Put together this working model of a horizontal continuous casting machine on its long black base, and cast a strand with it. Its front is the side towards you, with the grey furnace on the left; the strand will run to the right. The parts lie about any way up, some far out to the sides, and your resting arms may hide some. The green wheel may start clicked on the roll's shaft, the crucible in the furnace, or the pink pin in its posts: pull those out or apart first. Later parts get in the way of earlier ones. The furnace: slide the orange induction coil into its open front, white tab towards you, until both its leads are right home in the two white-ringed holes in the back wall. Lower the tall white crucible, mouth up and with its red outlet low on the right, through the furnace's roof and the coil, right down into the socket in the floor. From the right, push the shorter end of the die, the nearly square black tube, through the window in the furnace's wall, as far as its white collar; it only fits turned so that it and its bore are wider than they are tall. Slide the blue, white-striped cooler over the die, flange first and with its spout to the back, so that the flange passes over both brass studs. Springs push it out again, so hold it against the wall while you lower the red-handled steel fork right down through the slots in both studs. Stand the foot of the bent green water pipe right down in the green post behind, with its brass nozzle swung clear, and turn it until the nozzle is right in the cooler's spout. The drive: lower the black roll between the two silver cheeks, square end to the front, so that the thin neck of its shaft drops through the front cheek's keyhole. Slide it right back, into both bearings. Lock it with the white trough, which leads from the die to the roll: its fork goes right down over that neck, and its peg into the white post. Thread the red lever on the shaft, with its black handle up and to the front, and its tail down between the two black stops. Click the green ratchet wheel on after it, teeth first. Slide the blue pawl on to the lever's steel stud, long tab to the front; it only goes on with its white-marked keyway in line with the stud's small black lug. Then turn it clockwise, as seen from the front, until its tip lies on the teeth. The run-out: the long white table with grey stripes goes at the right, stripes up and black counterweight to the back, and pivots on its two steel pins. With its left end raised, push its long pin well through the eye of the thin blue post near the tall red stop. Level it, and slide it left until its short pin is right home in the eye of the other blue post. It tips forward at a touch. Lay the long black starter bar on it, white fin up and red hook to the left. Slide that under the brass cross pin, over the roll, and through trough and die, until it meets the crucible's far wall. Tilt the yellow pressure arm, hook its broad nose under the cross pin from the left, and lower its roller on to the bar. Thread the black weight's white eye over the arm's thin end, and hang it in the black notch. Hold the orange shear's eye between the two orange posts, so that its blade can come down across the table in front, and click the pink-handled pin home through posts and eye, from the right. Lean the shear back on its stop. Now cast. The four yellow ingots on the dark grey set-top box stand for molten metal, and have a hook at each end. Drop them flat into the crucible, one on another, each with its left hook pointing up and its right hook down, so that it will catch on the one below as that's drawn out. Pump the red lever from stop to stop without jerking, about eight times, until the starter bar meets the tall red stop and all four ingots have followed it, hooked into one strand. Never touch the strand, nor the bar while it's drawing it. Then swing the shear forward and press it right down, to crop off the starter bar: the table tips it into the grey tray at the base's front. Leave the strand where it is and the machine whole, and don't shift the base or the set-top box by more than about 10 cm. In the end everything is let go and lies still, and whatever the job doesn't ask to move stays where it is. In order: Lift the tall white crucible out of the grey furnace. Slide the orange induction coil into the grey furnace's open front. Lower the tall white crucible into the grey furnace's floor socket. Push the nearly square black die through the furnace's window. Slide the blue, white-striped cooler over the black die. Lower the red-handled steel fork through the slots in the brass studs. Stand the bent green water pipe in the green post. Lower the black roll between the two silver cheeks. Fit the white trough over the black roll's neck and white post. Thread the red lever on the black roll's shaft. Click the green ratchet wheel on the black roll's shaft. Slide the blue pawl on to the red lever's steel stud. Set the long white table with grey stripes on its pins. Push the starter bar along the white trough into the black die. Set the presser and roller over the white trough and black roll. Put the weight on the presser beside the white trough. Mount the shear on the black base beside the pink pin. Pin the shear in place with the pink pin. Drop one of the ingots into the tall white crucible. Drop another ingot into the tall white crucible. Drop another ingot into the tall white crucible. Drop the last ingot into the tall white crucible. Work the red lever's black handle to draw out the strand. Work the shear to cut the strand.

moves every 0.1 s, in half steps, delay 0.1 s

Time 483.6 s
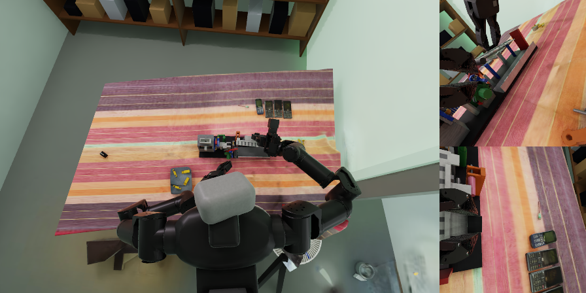C572 R548798362483583554598522498030e614720267 L508791320549555568424565502013e398744241

R520510497499500488490
R520512497498500487490
R520514497498500487490
R519516498499502478490
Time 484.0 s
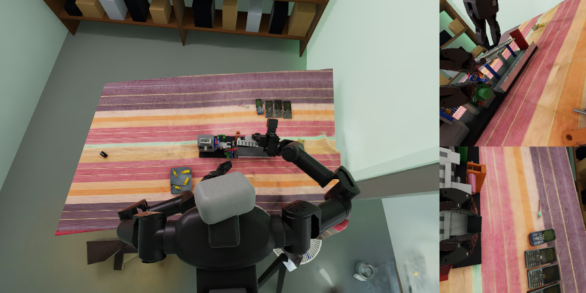C572 R549798362487583553599517498031e613720268 L508791320549555568424565502013e398744241

R518520497499502468490
R517520492499500476490
R516520491496500488490
R516520488495500494490
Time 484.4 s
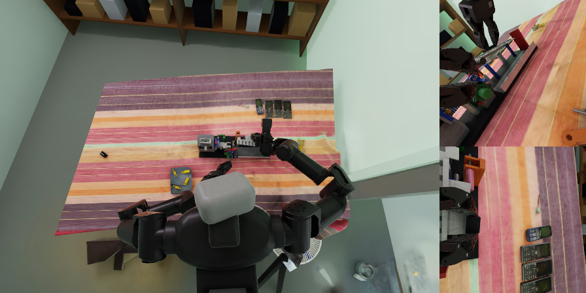C572 R549798363498584555600504498033e610722271 L508791320549555568424565502013e398744241

R516520488496500495490
R516520488496500495490
R516520488496500495490
R516520488496502495490
R516520488496502495490
R516520488496500495490
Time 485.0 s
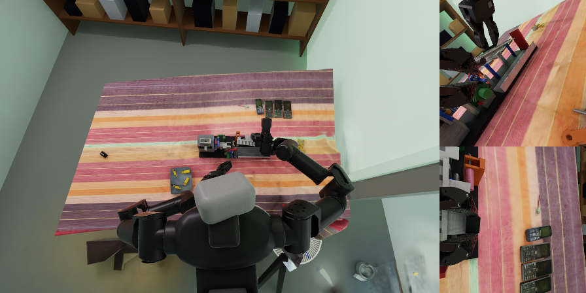C572 R549798363498584555600504498033e610722271 L508791320549555568424565502013e398744241

R516520488496500495490
R516520488496500495490
R516520488496500495490
R516520488496500495490
R516520488496500495490
R512520489496500495490
R509520488495502496490
R506520488495502496490
R503520488495500496490
R500518487
